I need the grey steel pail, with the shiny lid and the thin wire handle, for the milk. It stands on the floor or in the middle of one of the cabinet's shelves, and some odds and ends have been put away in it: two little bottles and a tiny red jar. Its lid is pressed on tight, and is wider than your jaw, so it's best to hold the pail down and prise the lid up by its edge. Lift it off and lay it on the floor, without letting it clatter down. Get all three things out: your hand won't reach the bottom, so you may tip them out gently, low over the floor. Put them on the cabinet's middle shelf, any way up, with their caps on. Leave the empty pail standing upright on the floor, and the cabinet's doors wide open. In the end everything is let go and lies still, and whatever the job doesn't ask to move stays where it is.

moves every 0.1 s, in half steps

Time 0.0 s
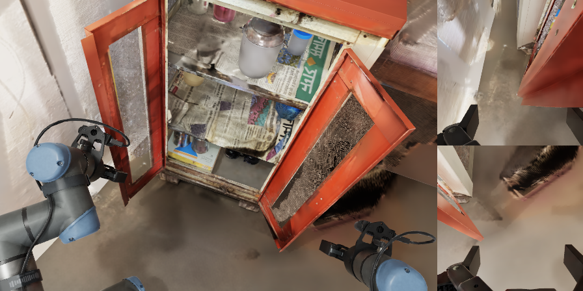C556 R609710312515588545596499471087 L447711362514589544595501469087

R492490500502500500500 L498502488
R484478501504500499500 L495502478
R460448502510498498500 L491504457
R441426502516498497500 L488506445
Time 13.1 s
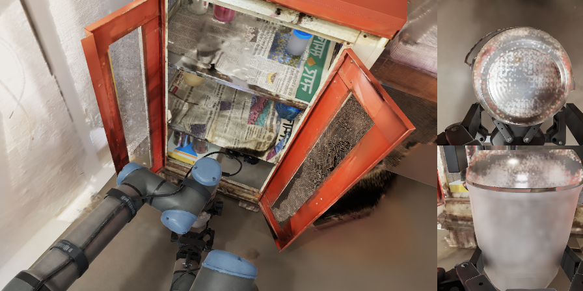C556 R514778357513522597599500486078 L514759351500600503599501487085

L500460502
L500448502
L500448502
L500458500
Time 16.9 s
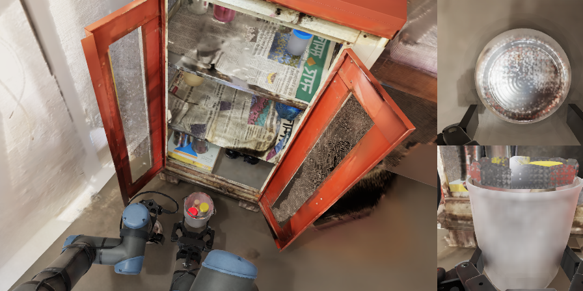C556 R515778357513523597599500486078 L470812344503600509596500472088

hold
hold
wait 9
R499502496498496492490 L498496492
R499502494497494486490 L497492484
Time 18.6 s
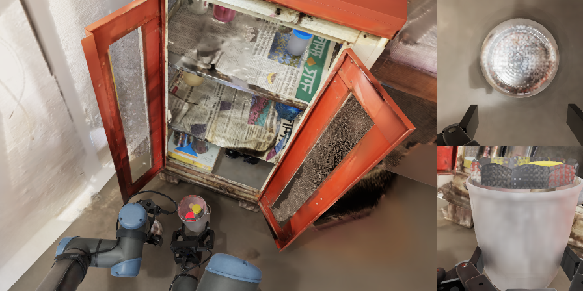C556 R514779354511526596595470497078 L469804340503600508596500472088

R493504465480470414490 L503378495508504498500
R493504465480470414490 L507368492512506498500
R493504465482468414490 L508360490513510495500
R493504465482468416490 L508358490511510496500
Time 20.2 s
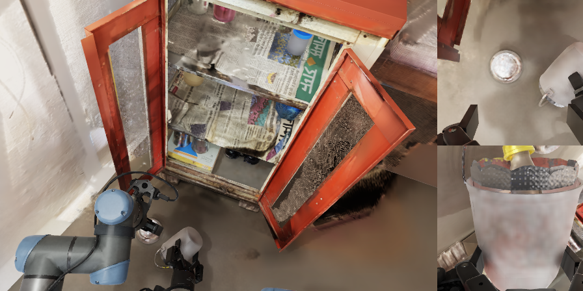C556 R507781332506538592421445528078 L472745336510597524592500460088

R468484494497482458490
R470484492498482460490
R477486497499486465490
R482488500500486469490
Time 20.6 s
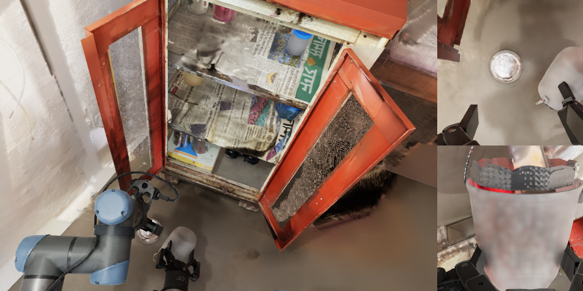C556 R503778331506538593408466519078 L472745336510597524592500460088

R497492513502492481490
R505494522502496489490
R518498535
R521498541502498498490
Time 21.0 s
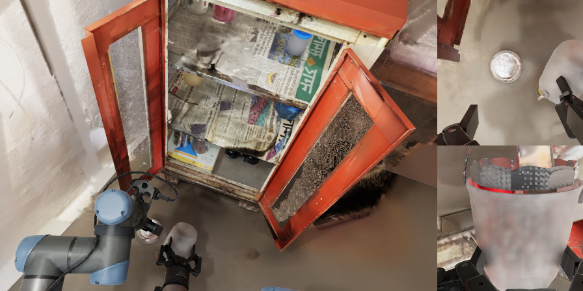C556 R504778336506536593405472517078 L472745336510597524592500460088

R526498546
R526496548
R524490546
R524484546
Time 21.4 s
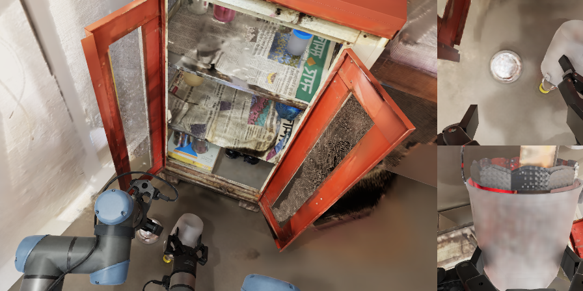C556 R508777343505536593405473516078 L472745336510597524592500460088

R523478542
R524476544
R523480542502500500490
R524482546
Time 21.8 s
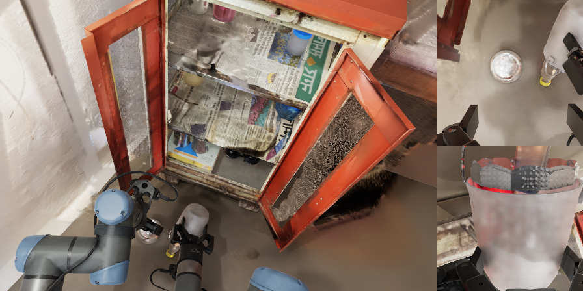C556 R513773352505535593405473516078 L472745336510597524592500460088

R523492540505500495490
R520496537507498492490
R510508520514496487490
R506510511517496484490
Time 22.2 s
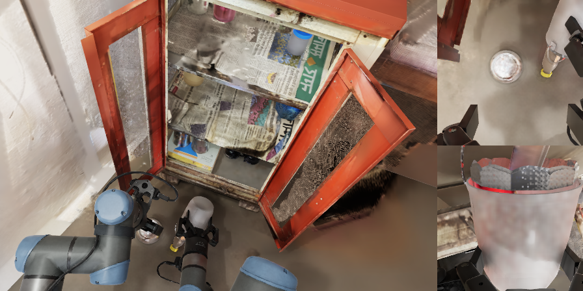C556 R517773358506530595404477513078 L472745336510597524592500460088

R500514500520496479490
R500512498522496479490
R500512502519496482490
R501510506514496487490
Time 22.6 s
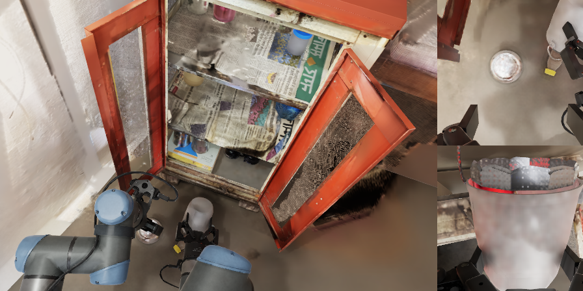C556 R517775358506517598401488509078 L472745336510597524592500460088

R507504515507498492490
R510500520
R513490524
R511484522
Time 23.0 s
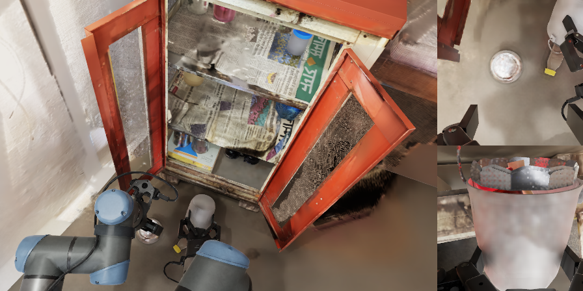C556 R518775361506515599401490508078 L472745336510597524592500460088

R510470518
R508464517
R504454511
R502452508
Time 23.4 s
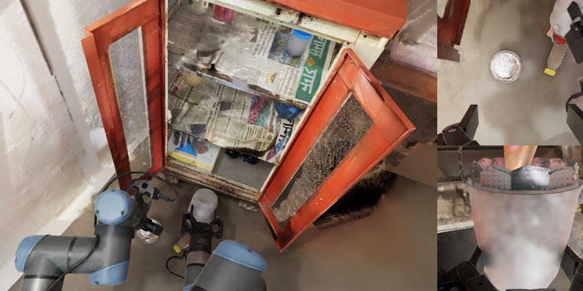C556 R520768364506515599401490508078 L472745336510597524592500460088

R501454504
R503460504
R502476502
R500488500
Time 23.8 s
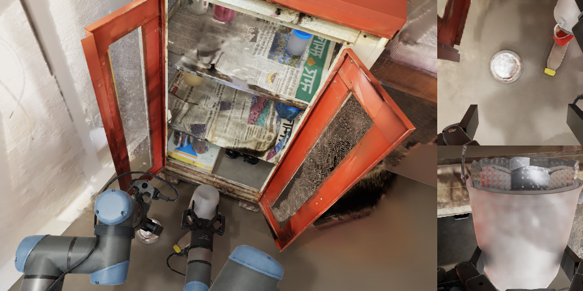C556 R521763364506515599401490508078 L472745336510597524592500460088

hold
hold
hold
hold
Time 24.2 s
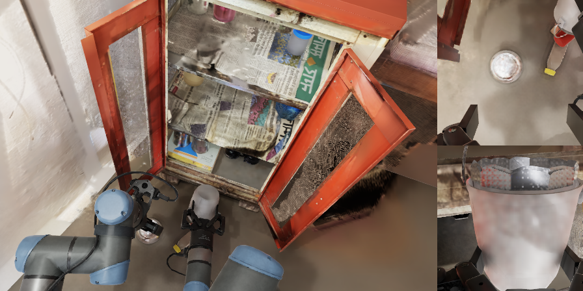C556 R520763364506515599401490508078 L472745336510597524592500460088

hold
hold
hold
hold
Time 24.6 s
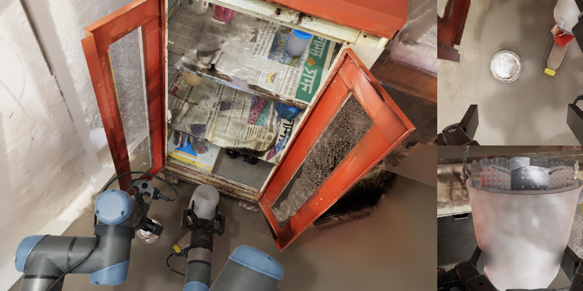C556 R520762364506515599401490508078 L472745336510597524592500460088

hold
R504498499499502506490
R506498499497504515490
R513494495495512534490
R519492492491518547490
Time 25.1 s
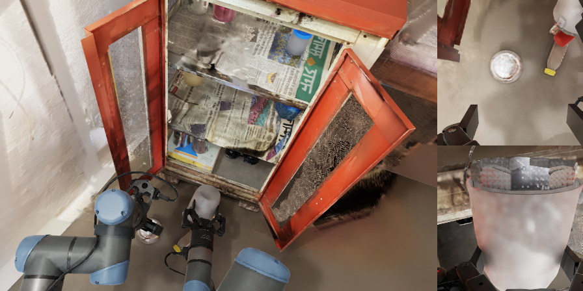C556 R522762364508518598403477512078 L472745336510597524592500460088

R526490488490524561490
R528490488488526568490
R530496488491530575490
R534502487494534577490
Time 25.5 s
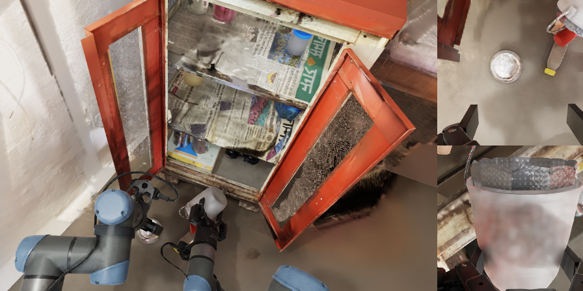C556 R527760362515529594425441530078 L472745336510597524592500460088

R537514484500538578490
R541520483504540577490
R543532483508544578490
R545536482510546578490
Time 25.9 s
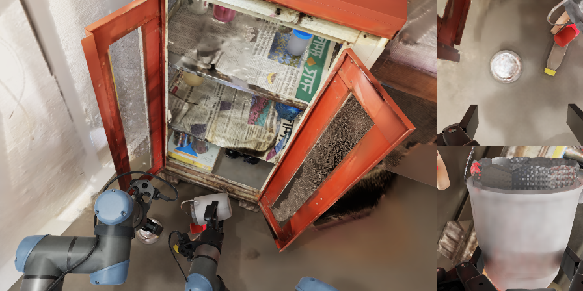C556 R534765359523536590472414542078 L472745336510597524592500460088

R545542480515548579490
R547544480516548576490
R547548480522548575490
R549552481523550573490
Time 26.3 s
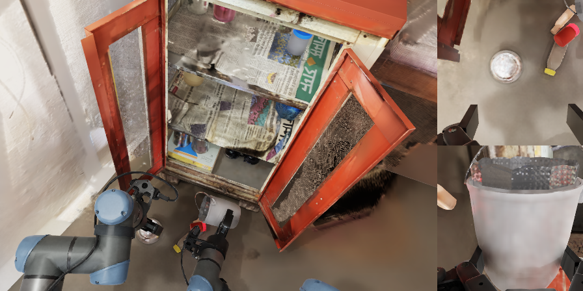C556 R542773355531539587528409531078 L472745336510597524592500460088

R547554482527550572490
R547556482529550571490
R545556480533548569490
R543556481537548568490
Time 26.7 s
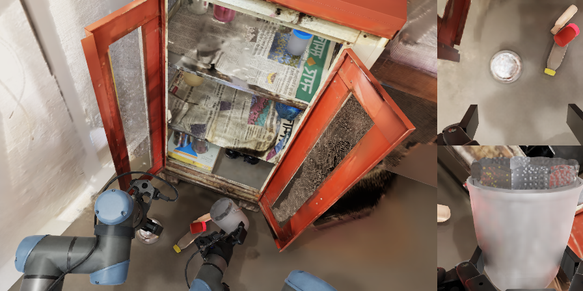C556 R550782352540539583571429499078 L472745336510597524592500460088

R537554484541546567490
R536554484543546567490
R530554488547542566490
R526554488550538563490
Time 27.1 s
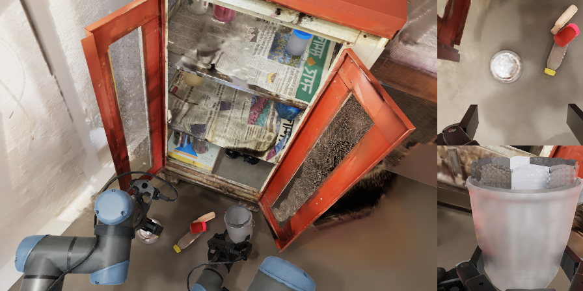C556 R556792349547534581587469462078 L472745336510597524592500460088

R513552495548528551490
R506548499542522542490
R500538500523510522490
R502530500510504510490
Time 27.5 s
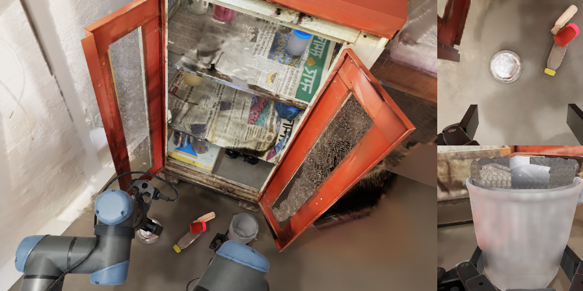C556 R557800349550528582585500448078 L472745336510597524592500460088

R502516500500500498514
R502508500500500500510
R502500500500500500510
R502500500500500500508
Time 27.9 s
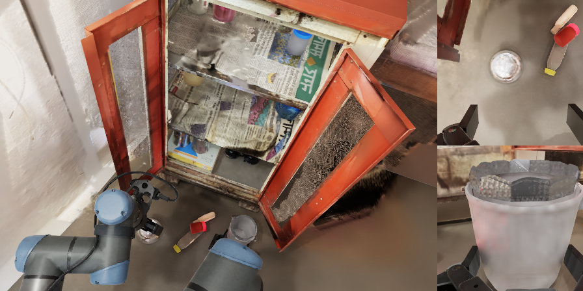C556 R557801349550527582586501448087 L472745336510597524592500460088

hold
hold
hold
hold
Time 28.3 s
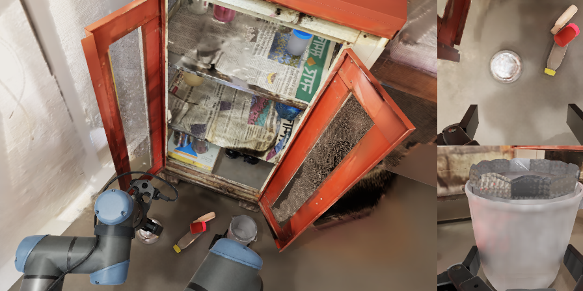C556 R557801349550527582585500448087 L472745336510597524592500460088

hold
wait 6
R497502495 L511508506502506498500
R492504489 L522518510503512495500
R488502484 L554546521510530490494
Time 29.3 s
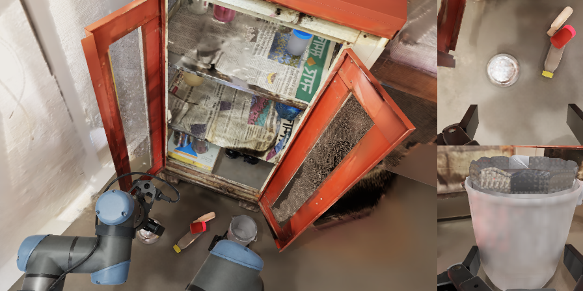C556 R557802347550527582585499448087 L475747337514596525589499455088

R488500484 L574568531515542485494
R482494475 L599590543518558478490
R477490466 L608598547519564475495
R473484459 L616604547521568475490
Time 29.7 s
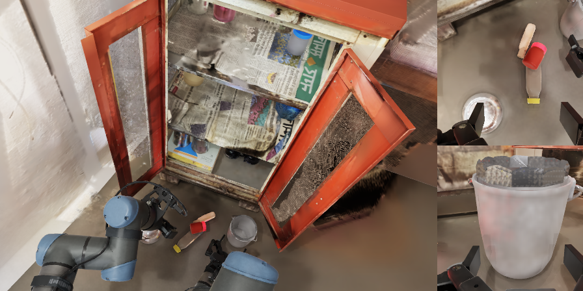C556 R553801342550527582585499448087 L492762345535590527568495427077

R473484459 L616604545521566475494
R473476461498500502500 L607594543520560477489
R474470463497500505500 L596586539518556480495
R479444470489500508500 L567560527513540485495
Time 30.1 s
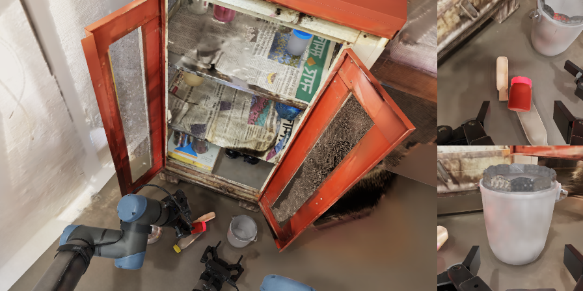C556 R549796335550529581585499448087 L511779353556580521536499407066

R482422475482500512500 L546542517508528490500
R490396480477500515500 L520518506503512495500
R492388479475500518500 L509508502
R506382472473496518500
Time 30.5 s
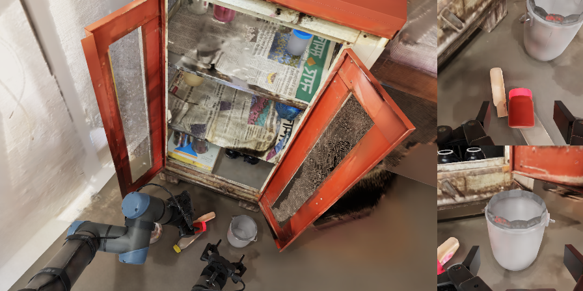C556 R548781332547543577585499448087 L515783354561578517527500404066

R517382466473494516500
R543384454474490514500
R559388449476488513500
R574392442476486513500
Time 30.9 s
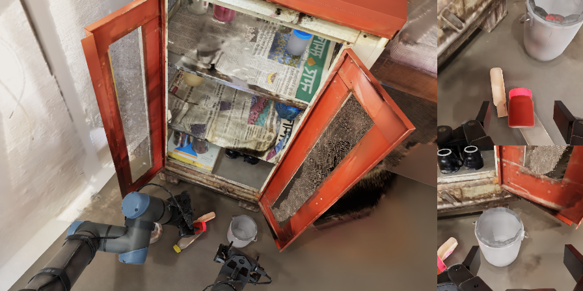C556 R556758323537561570589499454087 L515783354561578517527500404066

R577394439476484513500
R579396438476484511500
R581396438478484511500
R572406444480486510500
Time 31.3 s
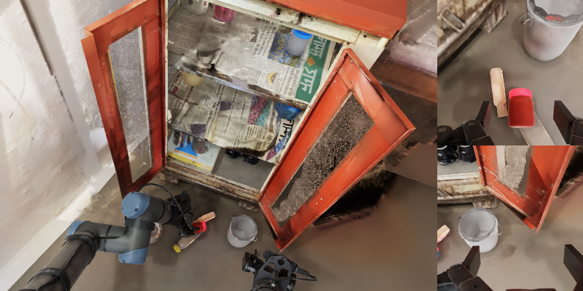C556 R568741313528572564592498462087 L515783354561578517527500404066

R565418450484486510500
R544444466487490507500
R530462477493494504500
R511484492
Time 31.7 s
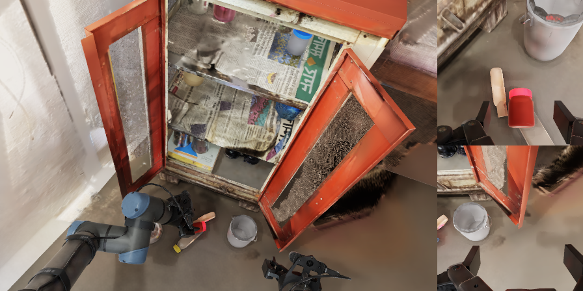C556 R578729306520578559595500468087 L515783354561578517527500404066

R503494495
hold
hold
hold
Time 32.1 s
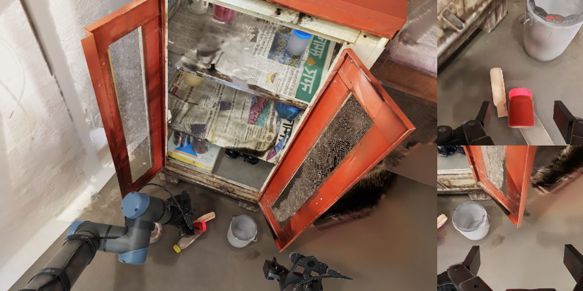C556 R578728305520579559595500468087 L515783354561578517527500404066

hold
L513516501
L523532503
L535558503
L536568505
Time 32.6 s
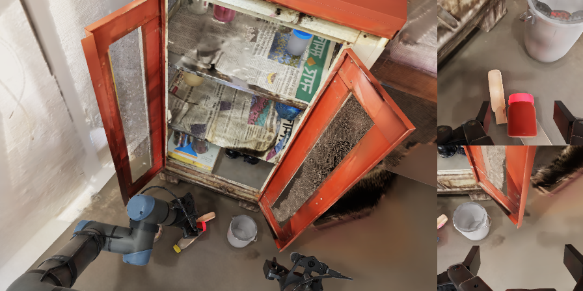C556 R578728305520579559595500468087 L519789355561578518527500404066

L525568501
L510558500
L500548498
L500542500
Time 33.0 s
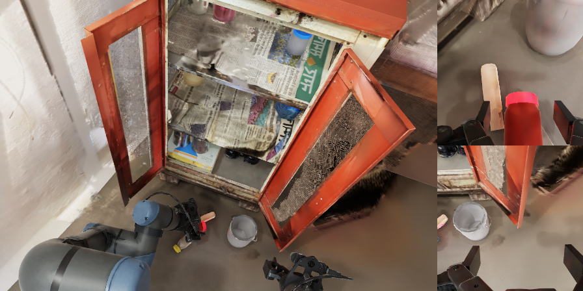C556 R578728306520579559595500468087 L521799355561578517527500404066

L500524500498500500460
L500510500498500500460
L500500500500500500460
L500498502502500500460
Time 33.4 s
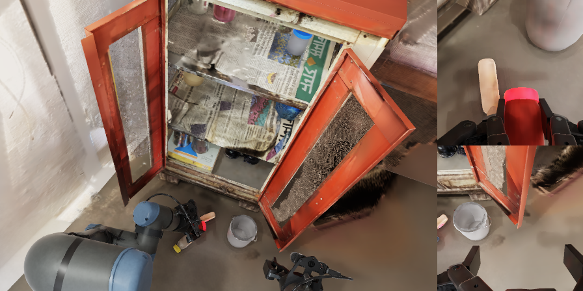C556 R578728306520579559595500468087 L521801355560578517527499404035

L500500502502500500465
L500502500500500500465
L500500500500500500465
hold
